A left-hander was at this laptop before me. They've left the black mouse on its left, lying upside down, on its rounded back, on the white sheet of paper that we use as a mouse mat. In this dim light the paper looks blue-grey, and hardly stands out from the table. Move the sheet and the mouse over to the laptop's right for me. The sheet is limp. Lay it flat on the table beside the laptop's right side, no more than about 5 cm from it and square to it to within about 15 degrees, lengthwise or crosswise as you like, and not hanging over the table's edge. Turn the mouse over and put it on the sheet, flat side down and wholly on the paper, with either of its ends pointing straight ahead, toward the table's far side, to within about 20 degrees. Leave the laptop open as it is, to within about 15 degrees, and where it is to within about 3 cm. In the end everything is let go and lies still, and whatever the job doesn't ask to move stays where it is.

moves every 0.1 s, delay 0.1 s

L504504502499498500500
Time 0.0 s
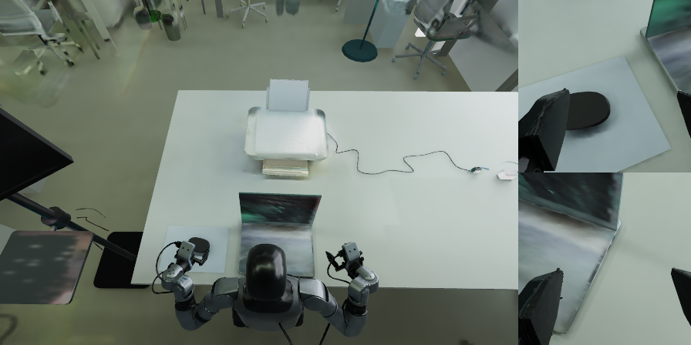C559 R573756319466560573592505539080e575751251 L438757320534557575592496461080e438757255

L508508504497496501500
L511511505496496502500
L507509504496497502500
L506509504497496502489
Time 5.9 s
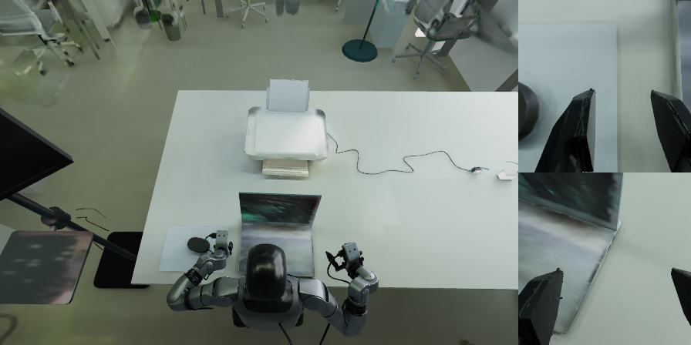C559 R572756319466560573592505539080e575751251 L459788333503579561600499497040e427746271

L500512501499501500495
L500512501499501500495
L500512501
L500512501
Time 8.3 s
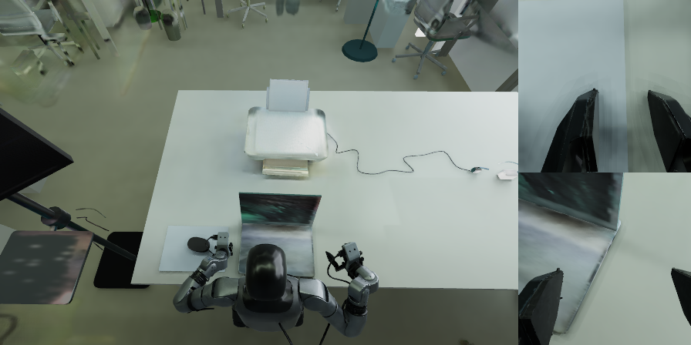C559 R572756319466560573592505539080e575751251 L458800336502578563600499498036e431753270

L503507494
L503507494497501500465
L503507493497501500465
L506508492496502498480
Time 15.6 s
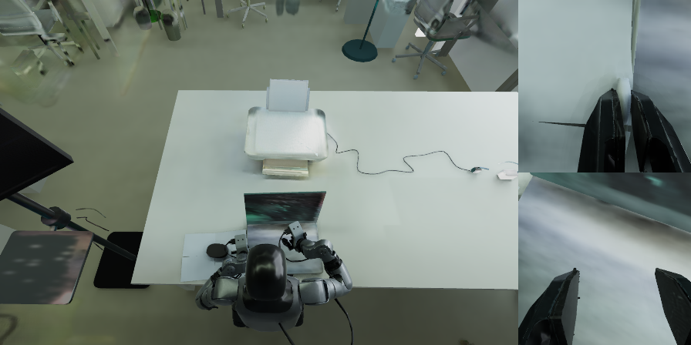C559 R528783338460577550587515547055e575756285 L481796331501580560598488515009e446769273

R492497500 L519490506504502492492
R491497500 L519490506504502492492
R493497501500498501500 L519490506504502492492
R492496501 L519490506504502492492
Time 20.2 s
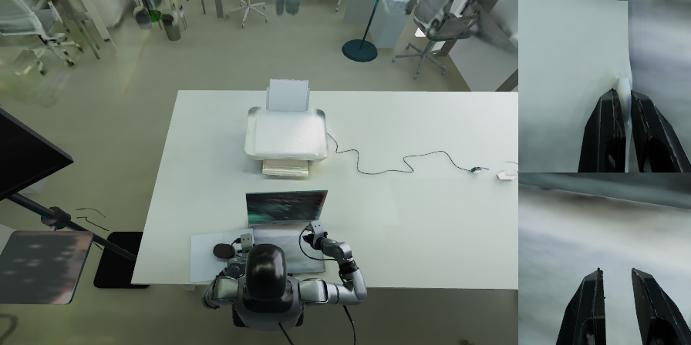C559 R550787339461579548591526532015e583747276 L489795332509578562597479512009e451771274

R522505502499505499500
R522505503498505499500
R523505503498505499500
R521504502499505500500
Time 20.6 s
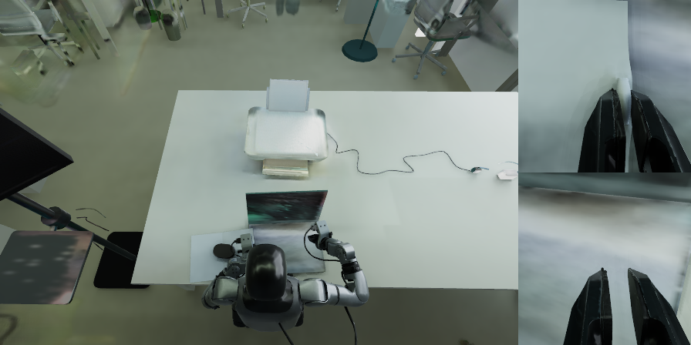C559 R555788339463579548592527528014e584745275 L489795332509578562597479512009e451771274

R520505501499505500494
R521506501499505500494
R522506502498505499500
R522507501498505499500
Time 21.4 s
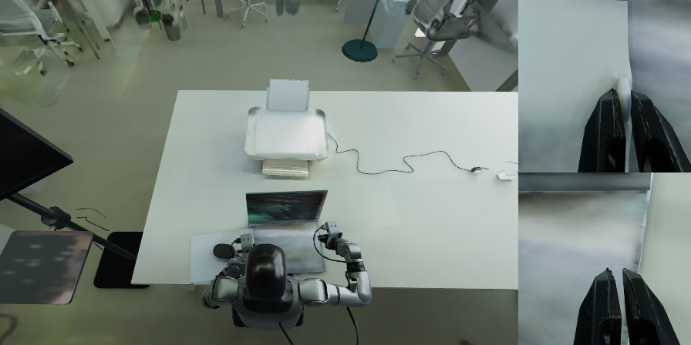C559 R566792340464580548593530519006e585743274 L489795332509578562597479512009e451771274

R519512500498504499500
R519513499497504499500
R516510499499503499500
R514511499499502499494
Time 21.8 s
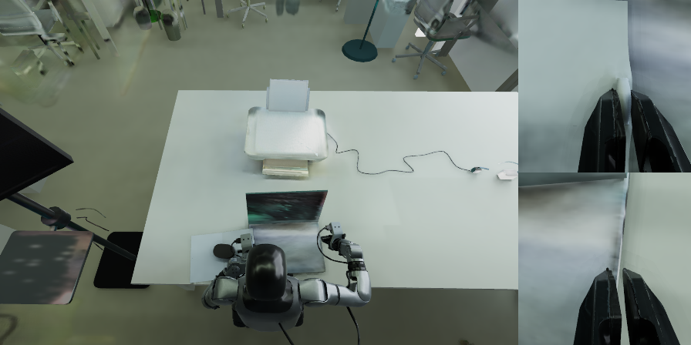C559 R571795340465581547594532515006e585744275 L489795332509578562597479512009e451771274

R513513499499502499494
R513517498498503499500
R509512499
R507512499
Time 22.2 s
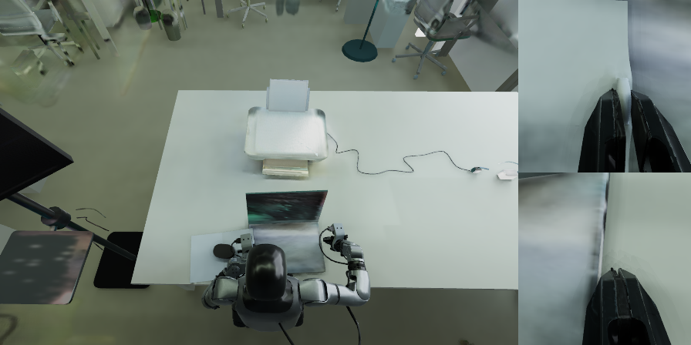C559 R573799340465581547594532514000e584745275 L489795332509578562597479512009e451771274

R505513499
R502511497
R499507495
R495505492
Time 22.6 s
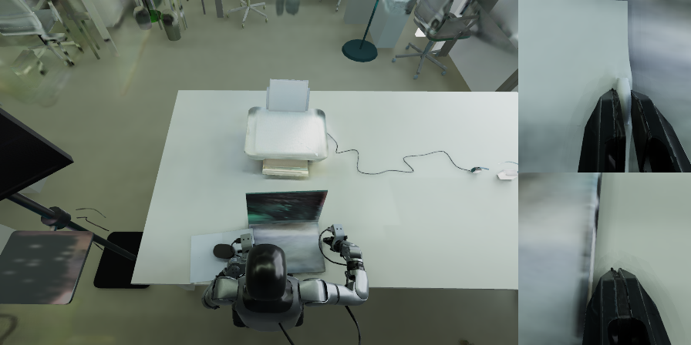C559 R574802340465580548594532514000e583746275 L489795332509578562597479512009e451771274

R492505490
R489505488497502501500
R489505488497503500500
R492505489497502500500e495509492
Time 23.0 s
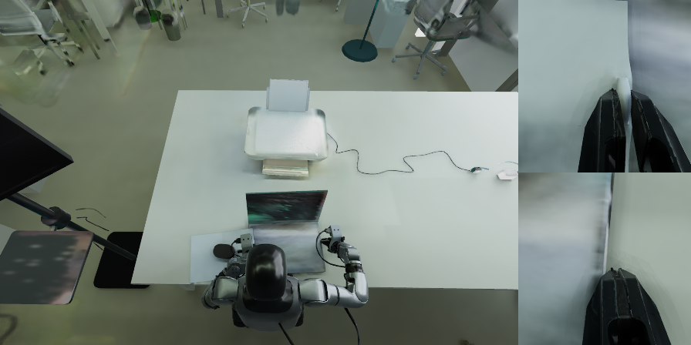C559 R571802339467580550594530513000e583747273 L489795332509578562597479512009e451771274

R491505489497502501500
R489504488497501502500
R486504487497500503500
R485504488496499504500
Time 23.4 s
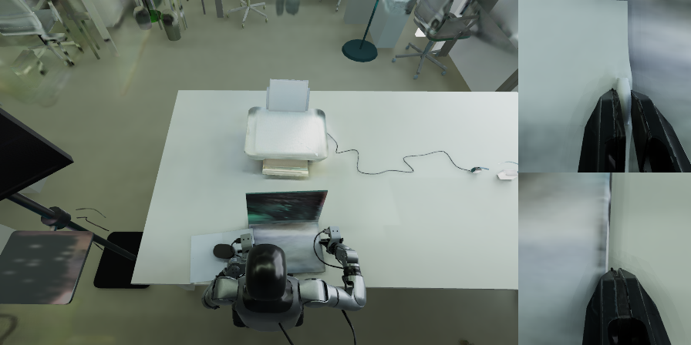C559 R571802339473581552596526509000e582749271 L489795332509578562597479512009e451771274

R484505488496499505500
R482505488496499506500
R480505487496499506500
R479505486496498507500
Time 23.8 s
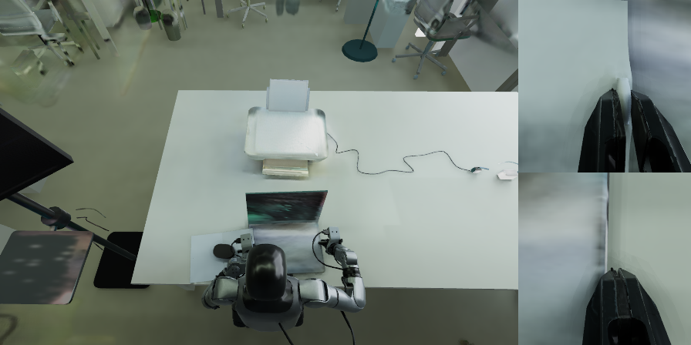C559 R571802338476582553597524507000e581750270 L489795332509578562597479512009e451771274

R478505486496497508500
R478505487496497508500
R478505487496498507500
R477505487496498508500
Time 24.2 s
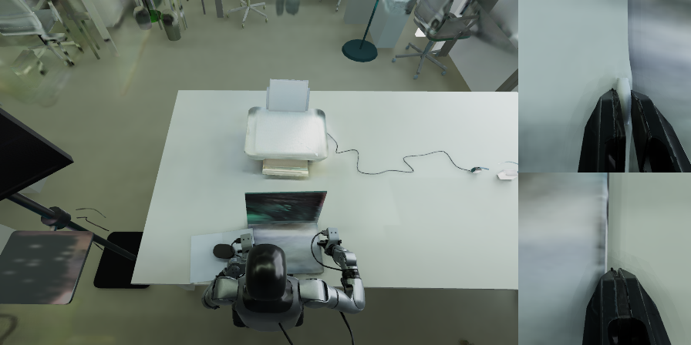C559 R570802337477582553597523506000e581750269 L489795332509578562597479512009e451771274

R476505487496497508500
R476505487496497508500
R477505487496497508500
R476505486496497509500
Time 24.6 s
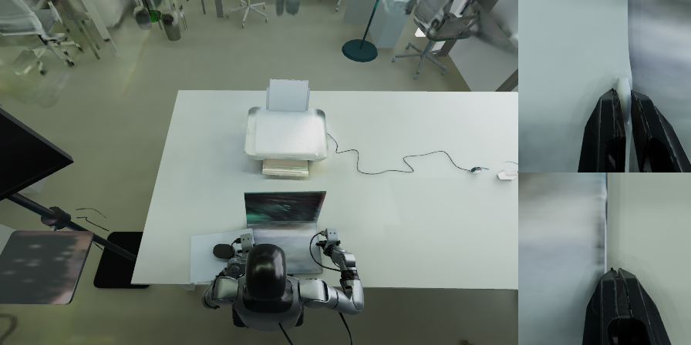C559 R569802337479582553597523504000e580751268 L489795332509578562597479512009e451771274

R476505486496497509500
R477505487496497508500
R477505487496497508500
R479505488496496508500
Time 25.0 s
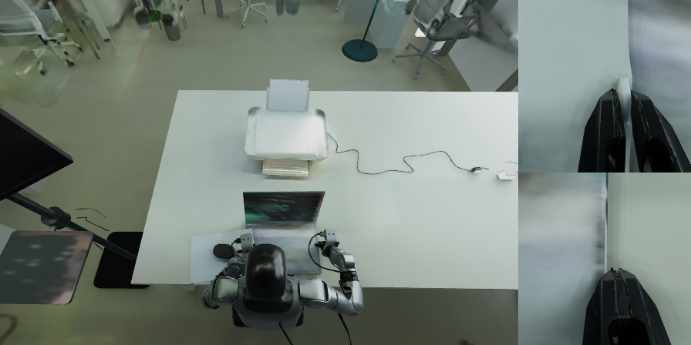C559 R568802336479582553597523503000e580752267 L489795332509578562597479512009e451771274

R479504489497496508500
R480504489497496508500
R481504490497496508500
R481504490496496508500
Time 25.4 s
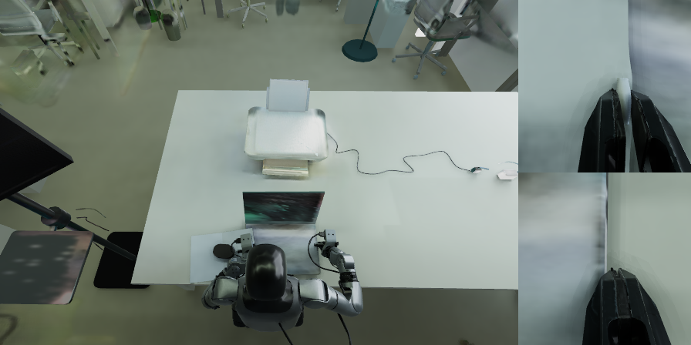C559 R567802336479582554597523503000e579752267 L489795332509578562597479512009e451771274

R481504490496496508500
R481504490496496508500
R481504490497496508500
R481504490497496508500
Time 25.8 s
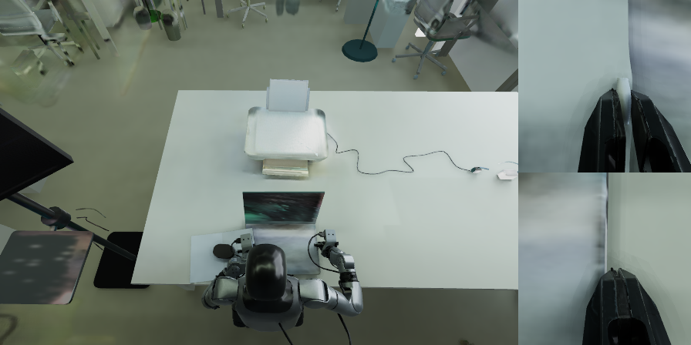C559 R567802336478582553597524503000e579752267 L489795332509578562597479512009e451771274

R482504490497496508500
R482504490496496507500
R482504490496496507500
R482504490497496507500
R482504490497497508500
R482504491497497508500
R482504490496496507500
R500500500500500500500
hold
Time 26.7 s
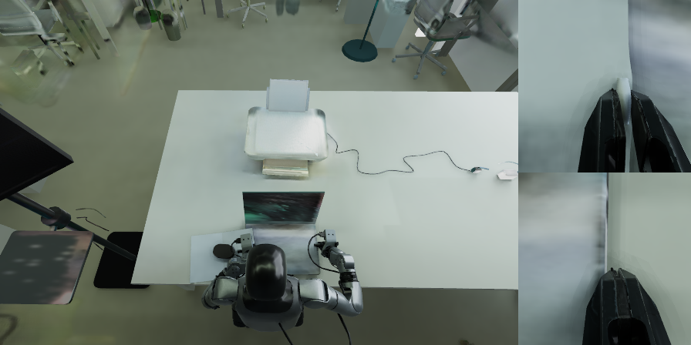C559 R567802336478582553597523503000e579752267 L489795332509578562597479512009e451771274

R498501498
R497501498
R497502498498499505500
R497503497497498508500
R496503497496497514500
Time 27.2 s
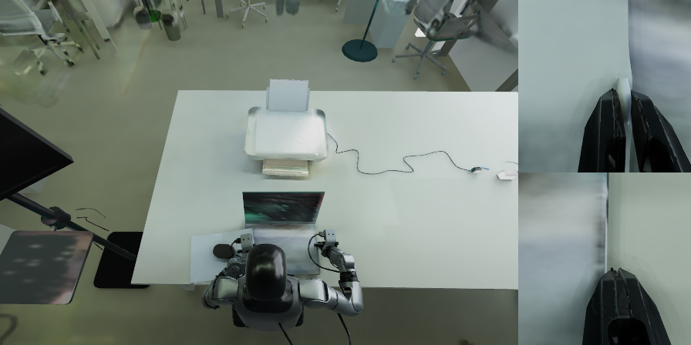C559 R567802336476582552597526503000e580752268 L489795332509578562597479512009e451771274

R496504497496496517500
R495504496495496518500
R495506495494496518500
R493506493494497516500
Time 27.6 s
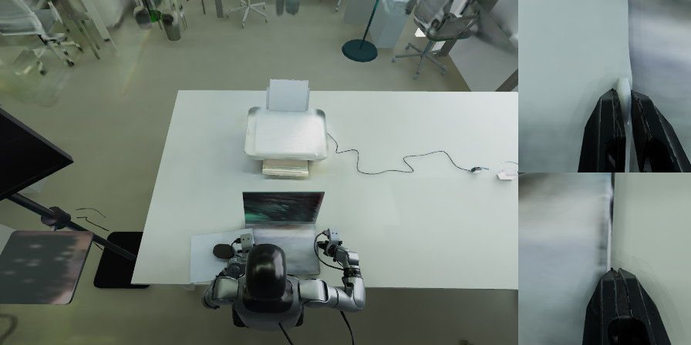C559 R566802336460578548590543506000e581750270 L489795332509578562597479512009e451771274

R491507492495498514500
R488507490496498509500
R487506490497498506500
R485506490497498505500
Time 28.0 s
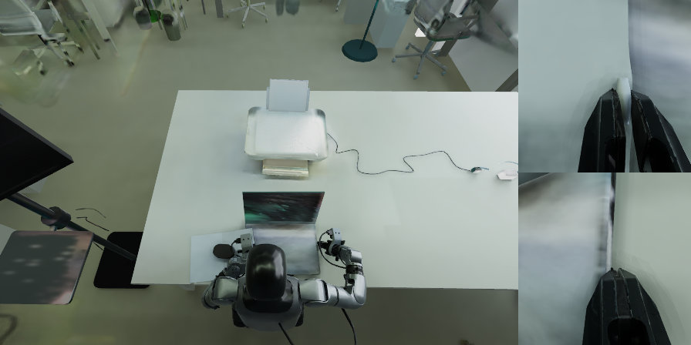C559 R566802336451573547585553507000e582749273 L489795332509578562597479512009e451771274

R485506490497498505500
R483506490496498505500
R482506489496499505500
R481506488496499506500
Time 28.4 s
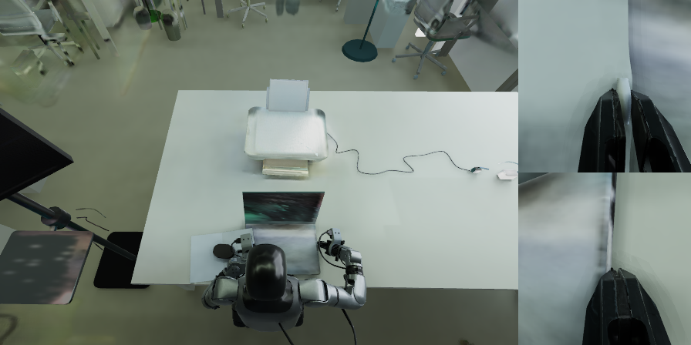C559 R566802336452574547586551507000e582749272 L489795332509578562597479512009e451771274

R480505488496498507500
R478505488496498507500
R477506487496498507500
R476505486496497508500
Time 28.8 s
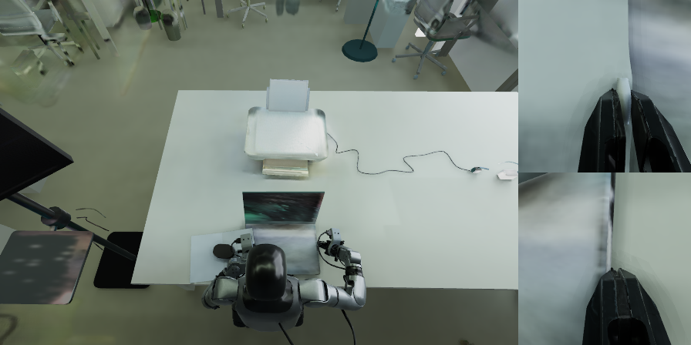C559 R566802336454575548587549506000e582749272 L489795332509578562597479512009e451771274

R475506486496497509500
R473505485495497509500
R473506485495497510500
R473506484495496510500
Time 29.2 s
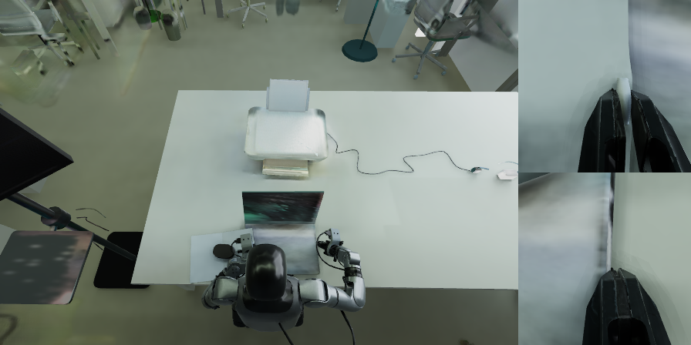C559 R565802336456575550588548506000e581750271 L489795332509578562597479512009e451771274

R472506483495496510500
R472506483494496510500
R473506483494496510500
R474506483494496511500
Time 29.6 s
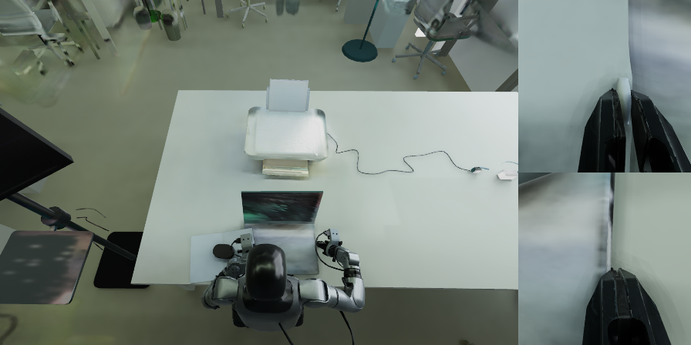C559 R564802336457575551588547506000e581751270 L489795332509578562597479512009e451771274

R474506483494495511500
R474506483494495511500
R474506483494495510500
R474506483494495511500
R474506483494495511500
R474506483494495510500
R474506483494495510500
R474506483494495511500
R474506483494495511500
R474506483494496511500
R474506483494496511500
R500500500500500500500
hold
R497501498
R496502497
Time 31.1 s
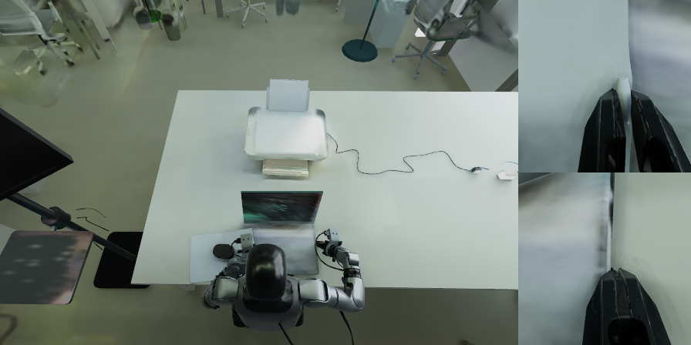C559 R564802336457575551588547506000e581751270 L489795332509578562597479512009e451771274

R495503496
R496499496499499502514 L500500500500500500522
R497495495499499502507 L500500500500500500522
R497492495499499502509 L497495500500500501524
R496489494499499502506 L494490499500500501511
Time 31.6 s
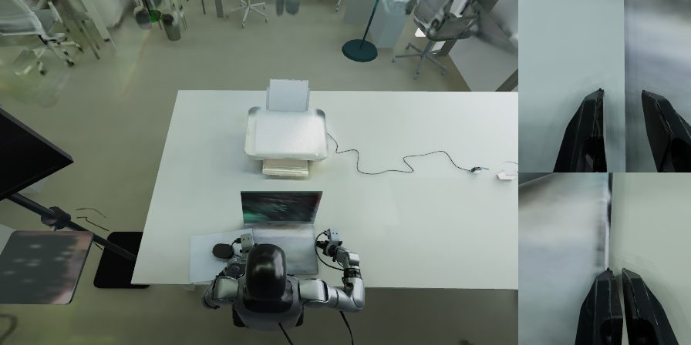C559 R564801336457575550588546506006e581750270 L489795332509578562597479512030e451771274

R496487496499499502505 L493486499500500500505
R492487497501498502509 L492484499501501500511
R490488498501497502509 L492484499501503500511
R498491500501499497505 L491484499500504501506
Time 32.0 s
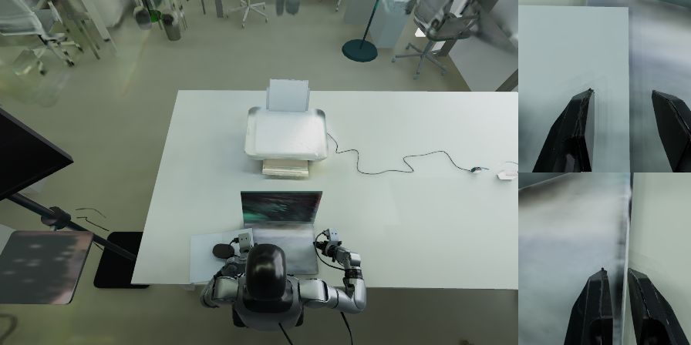C559 R561797335454574549587549508015e581750269 L487791331509578562597479511045e449770275

R498493499501499497500 L492486499500504501500
R495493500502498497506 L494488499500505501507
R492494500502497496506 L493490500500507502506
R489495499502497496500 L493491500499509502500
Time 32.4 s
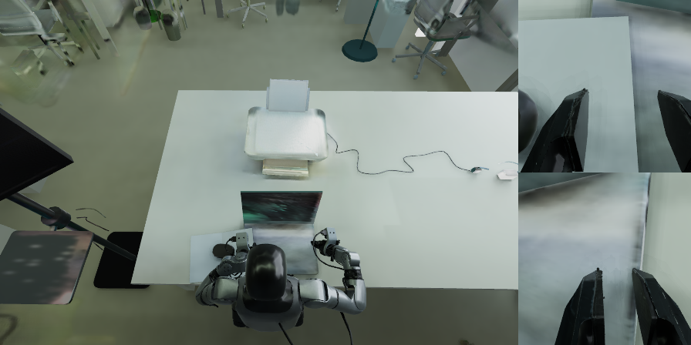C559 R559795335454574549588547512022e581749269 L484786331512578561598481505052e445768277

R490496500502498497500 L494492500499508502500e478482511
R489495500502497497507 L496493500499509502505e478479511
R488495500502497496507 L496495500499509502505
R486495500502496496500 L498497499498511501500
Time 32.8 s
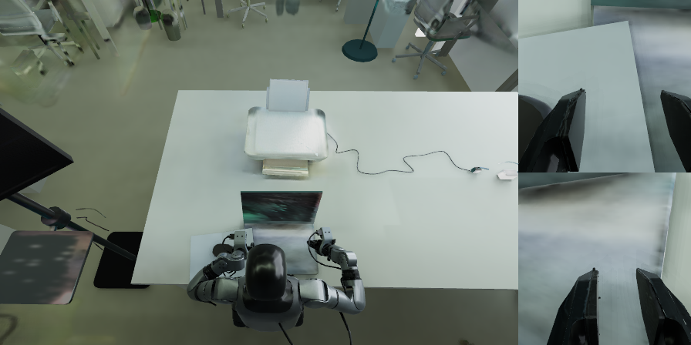C559 R554793335455575549589543517028e581750269 L482784330516579559599485494056e437761281

R487497499501497497500 L496496501499510502500
R487497499501497497506 L495496501499509502500
R486497499502497497506 L498496499498510501500
R485496499502496496500 L498497499498510501500
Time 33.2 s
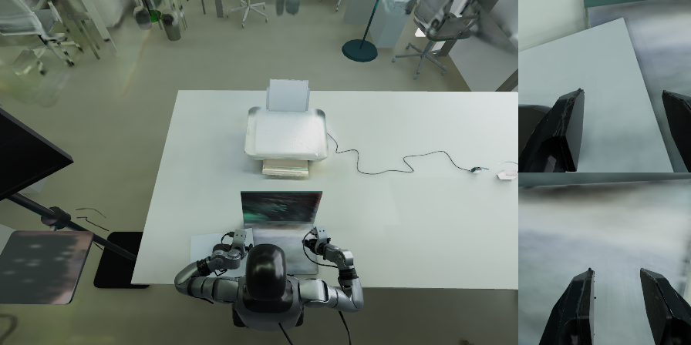C559 R549791335455575549589539522034e580752270 L481782330521580556597489480058e429748285

R487497499501496496500 L498498499498509501500
R486497499501496497507 L497499499497508501508
R486498498501497497507 L495498500498509502508
R485498498501496497500 L494497501498509503500
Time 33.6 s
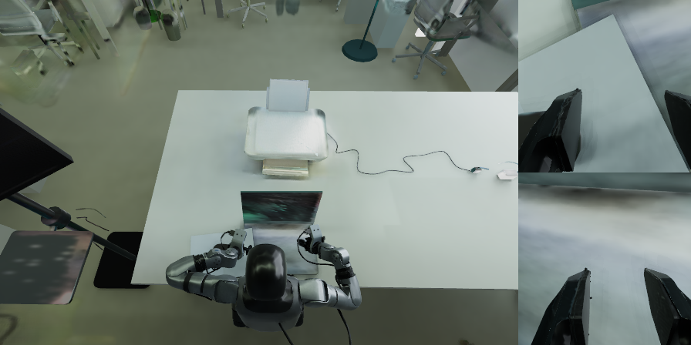C559 R543789336456575549590535528042e579753273 L481781330527581552593491465065e426732289

R486497498501496497500 L494498500498509503500
R486498498501496497506 L492498501498508504500
R485498498501497497506 L491498502498509504500
R485497498502496496500 L491497503499509504500
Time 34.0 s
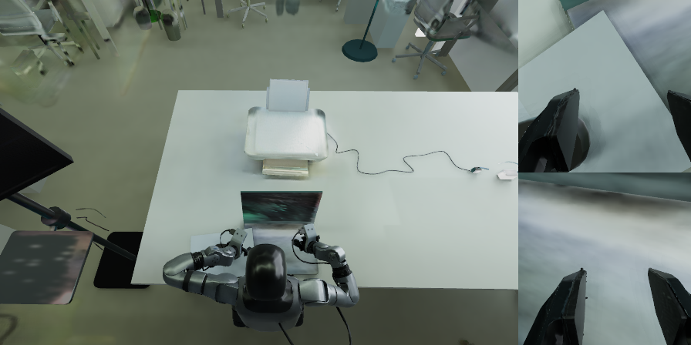C559 R538787336456575549589531533046e578754275 L481780328531583546589492454065e426726289

R486497498501496496500 L490497504499508504500
R486498498501497497505 L490496506501508504507
R485499497500498498505 L490493509502509505507
R484499497500498498500 L490492510503510505500
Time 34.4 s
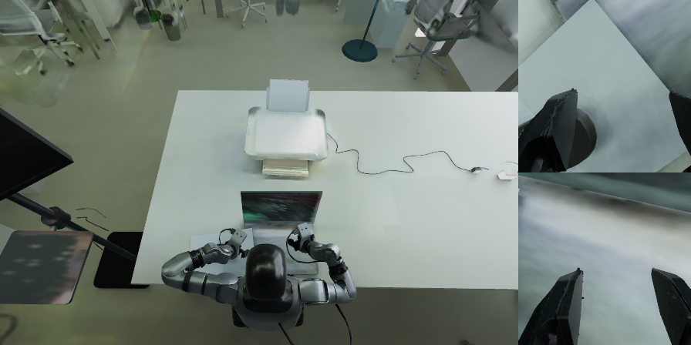C559 R533786336457576549589527538051e577755278 L479781326534586538582492443070e426723288

R485498498500497498500 L490493509503509504500
R485499498 L489493509503508504505
R485500497499500499500 L490492510503509504505
R484500496 L490491511503509505500
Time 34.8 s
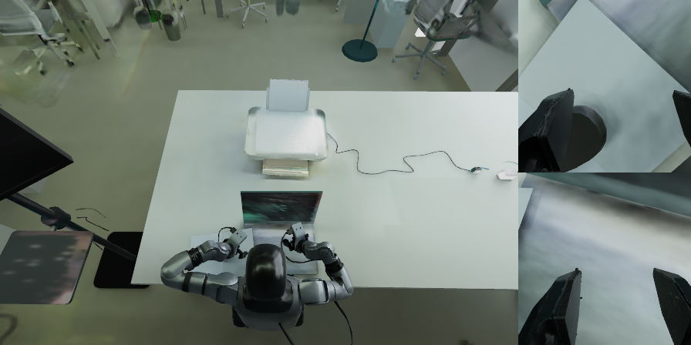C559 R528785336457576548588525540052e575757282 L478780325536588532573494432075e426722288

R485500497499501499500 L489492511503508505500
R485500497498502500500 L489493510503508504500
R484501497497504501500 L489493510503509504500
R483501496497504501500 L488492511504509504500
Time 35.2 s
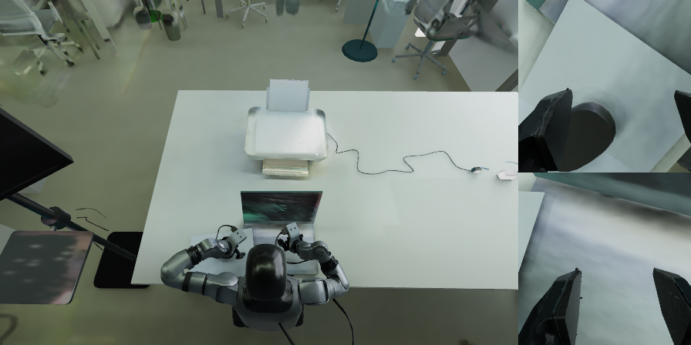C559 R522784336458577548589525539052e572758285 L477779325537589525564495423076e426721288

R485501496497503501500 L489492511504508504500
R485501496497503500500 L488493511504508504500
R484501496497504500500 L487493511504508504500
R483501496497504501500e492503508 L485494512504509504500
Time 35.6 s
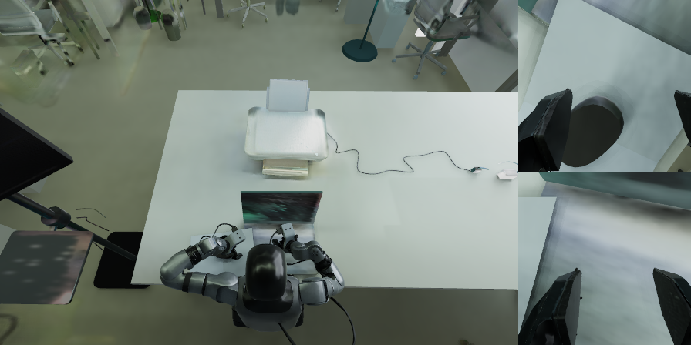C559 R517784335459577548590527534052e569761287 L475779324537591519552496415076e426720287

R485501496497503501500e494501507 L486494512504508504500
R486502496497503500500 L486495511504508504500
R484502496497504500500 L485496509503508504500
R483501496497504501500 L484497509503509504500
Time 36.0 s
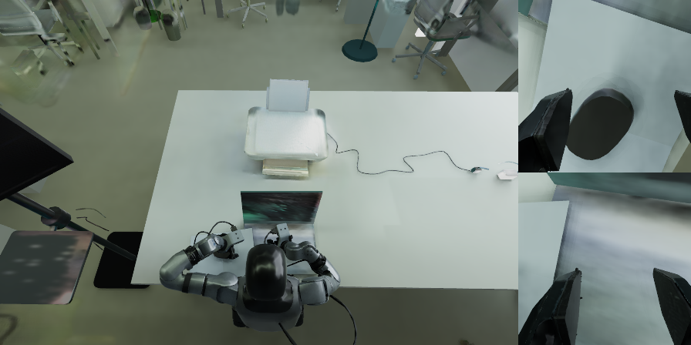C559 R511784335460578548591529530052e566762290 L472778324537592514541498409076e426719286

R486502497498504500500 L485497509503508504500
R487502498498504499500e492501507 L484497509503508504500
R487502498498504499500e492500509 L484497508503509504500
R486503497497503500500 L484497508503509504500
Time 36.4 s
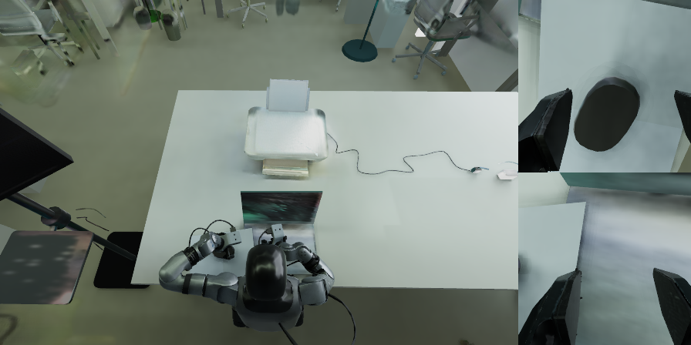C559 R505783334460578547592531525052e561764292 L469779323536593508528498404076e426718285

R488504497497504500500 L485497508503508504500
R492502498 L488497509504504503500
R493502498498502499500 L487497509504504503500
R492501498498501499500 L487497508503505503500
